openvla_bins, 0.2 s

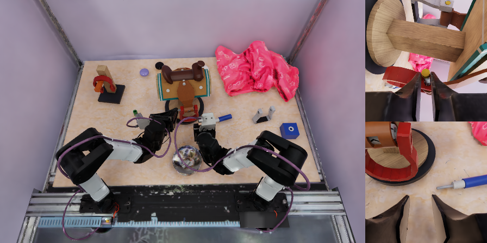R 82 21 989, -12 -72 68, 99 -13 3, 35. L -35 -42 972, 20 -71 68, -6 -70 -71, 12. Camera 951, -3 -49 -87

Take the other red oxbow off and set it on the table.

128 128 128 127 128 128 100 128 128 128 128 128 128 0
